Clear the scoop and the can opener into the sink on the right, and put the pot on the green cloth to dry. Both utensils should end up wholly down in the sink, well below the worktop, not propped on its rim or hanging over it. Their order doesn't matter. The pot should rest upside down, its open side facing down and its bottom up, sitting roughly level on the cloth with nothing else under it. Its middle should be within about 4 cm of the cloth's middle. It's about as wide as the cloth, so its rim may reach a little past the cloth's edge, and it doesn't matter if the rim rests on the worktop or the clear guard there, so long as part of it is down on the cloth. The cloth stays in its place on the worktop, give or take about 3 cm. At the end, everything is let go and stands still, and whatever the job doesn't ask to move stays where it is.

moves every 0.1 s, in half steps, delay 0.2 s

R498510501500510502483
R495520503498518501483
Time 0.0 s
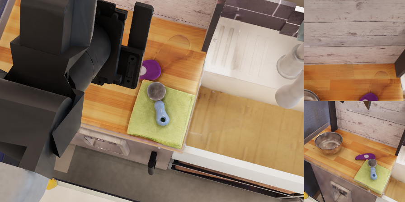C576 R484634302522568570596499471073

R494536507497534503492
R490554506495544505508
R493572504492554506500
R499584504490560508500
R501586502488562507500
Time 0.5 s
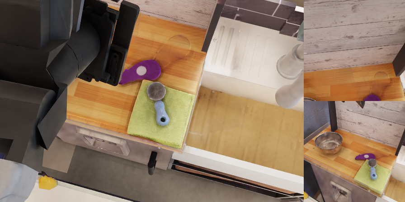C576 R481635304530567568591500459057

R501582502490564506500
R500578500490564506500
R499578496490564506500
R500576492490564506500
R498570491491564504500
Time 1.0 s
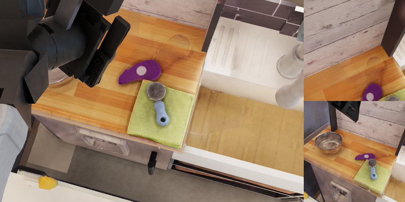C576 R479647307547571553573502432056

R497562495493562503500
R495558495493562503500
R496560493493562503500
R495560488493560503500
R497548485494546501500
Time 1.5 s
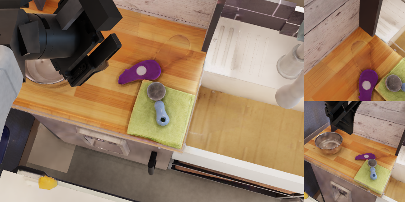C576 R476659309560574529542501409056

R498542483492540500500
R498536483492536500500
R496534489492532500500
R495536486492528500500
R496534483490524498500
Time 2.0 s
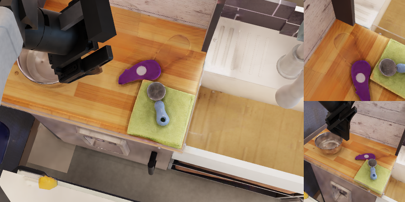C576 R475665309564576514520501402056

R497532485490522498500
R497532487490522498500
R496532489490522498500
R497526487490516498500
R497520485492510498500
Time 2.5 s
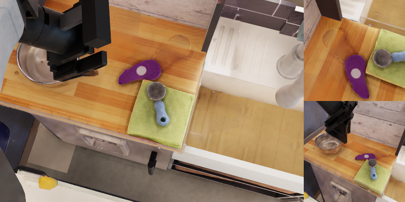C576 R474669310564577504506500400056

R500516484492506498500
R499514485492504498500
R499514485492502498500
R501514488490500498500
R500514490492500498500
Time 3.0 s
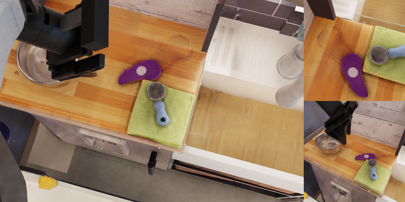C576 R474670309564576500500500400056

R500512492492500498500
R501506496
R500502498
hold
hold
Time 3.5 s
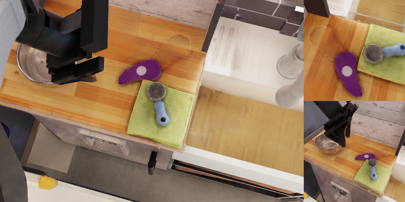C576 R474672308565576497500496400056

hold
R516508504502490500494
R530518505501482502494
R552532506501468504500
R572534509503458507500
R565530519506456508500
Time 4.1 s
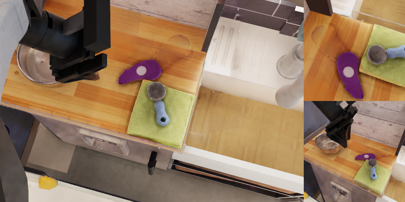C576 R475675307565576498505494400048

R548528530510458509500
R520516536513466507500
R503518530511472507500
R499518522511480505500
R497514514509486504500
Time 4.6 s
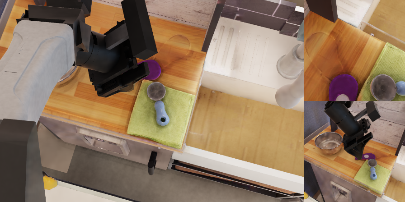C576 R487684307562578509524492403049

R494518507507490506500
R495518505505494505500
R495520503505494505500
R494522499503496505500
R493528494501496504500
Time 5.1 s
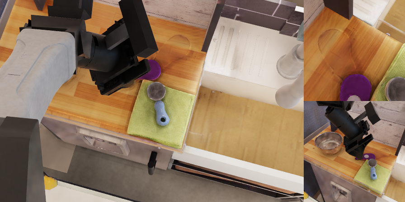C576 R487687309561578514528496404049

R493530494499496504500
R493526494499496506500
R494526492497496505500
R494526492499496506500
R494524492499496504500
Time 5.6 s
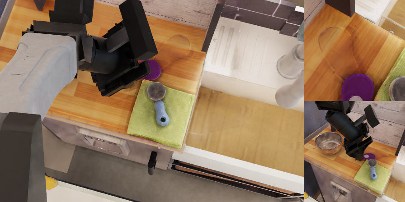C576 R487689309561578516528497404049

R494522490497496505500
R494518490497496505500
R496514493
R494512492
R494514492
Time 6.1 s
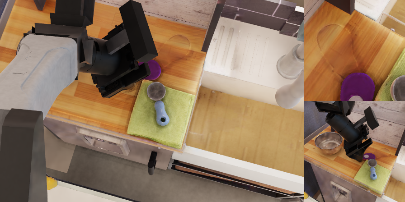C576 R487691309561578516528497404049

R494512492
R496510493
R496508493
R494510492
R494510492
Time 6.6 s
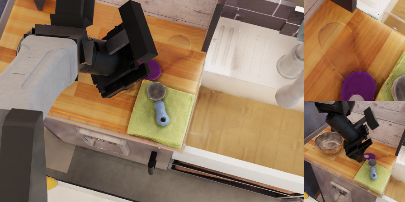C576 R487691309560578516530497405049

R493510494
R493510494
R494510492
R496510493
R496510493
R494510492
R493506494499500504460
R493504494499500504460
R496504489498500501463
R499504487496500501477
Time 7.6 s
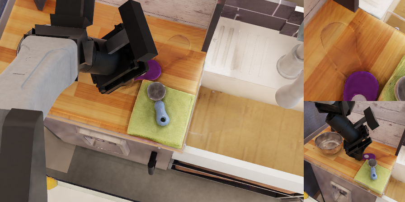C576 R486691310560578518530499405024

R499504485496500501477
R499504485496502501477
R499488485
R501474486
R506448485
R507424487
R511408496
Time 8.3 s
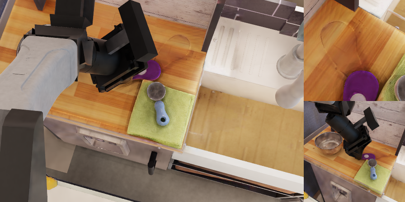C576 R486691309559579517530497405023

R516402502
R514426503
R509450504
R505466503
R506470508
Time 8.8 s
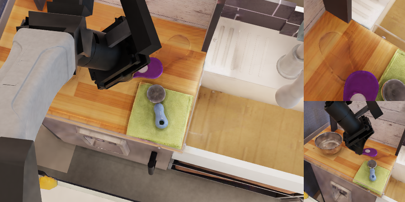C576 R487681308559580514530495405023

R507470512508500500490
R507472516509500498490
R504484511506500499490
R501496506
R500504500
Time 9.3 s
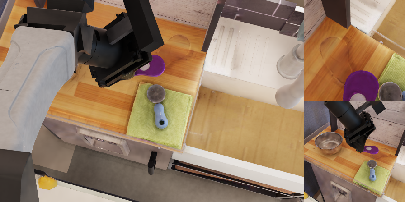C576 R488678308559579515530496405023

R498506500
R498506500
R498504500
R498504500
R498504500
R498504500
R498504500
R500504500
R500504498
R516504492497492497490
R532506487493484494490
R559506477488472489490
R577502469487462485490
R585492471488456483490
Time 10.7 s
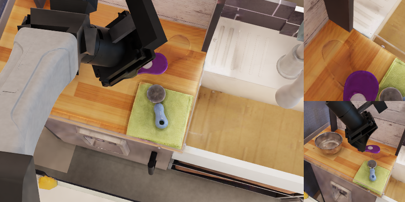C576 R491679306559579516535493407023

R587486477488450481490
R586486483489446479490
R586488483487444478490
R585490481487444478490
R586490483487444478490
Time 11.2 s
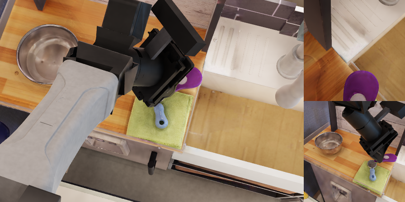C576 R507680299560577522553482417023

R586488483487442478490
R586488483487442478490
R584494483487444478490
R582502482489446479490
R562506490490456481490
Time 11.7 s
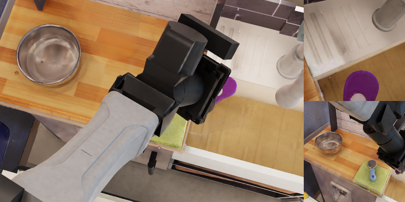C576 R524680292558575532573469439023

R555528492491464486490
R551552493492470490490
R539560493493476494490
R532568487495484497490
R531562491499490496490
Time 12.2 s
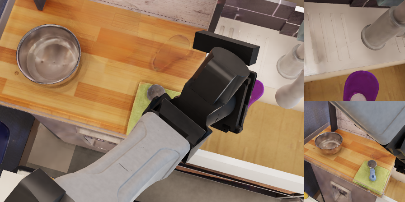C576 R537683290557571541581461456023

R529560499501492496490
R528562496
R524560495
R522558495
R519556496
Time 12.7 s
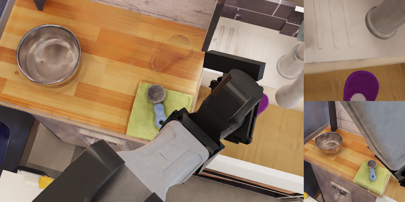C576 R543695287555572542583460461023

R517554496
R515550497
R515544497
R515532499
R515526499
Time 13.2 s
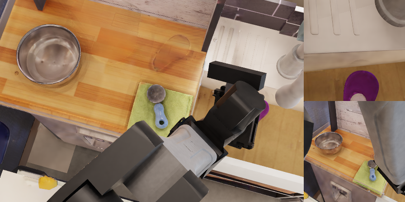C576 R545706287554573543583460462023

R515520499
R514520501
R514520501
R514520501
R516520502
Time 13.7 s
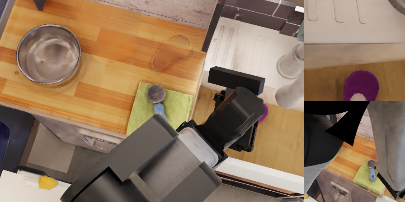C576 R546711286554572543583460462023

R516516502
R514510501
R512504503
R512502503
R510502502
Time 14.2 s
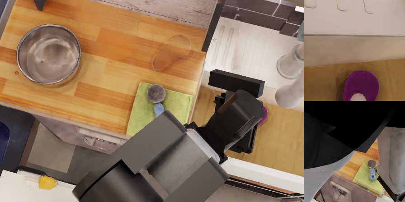C576 R547714286554573543584460462023

R510504500
R508504500
R504504499
hold
hold
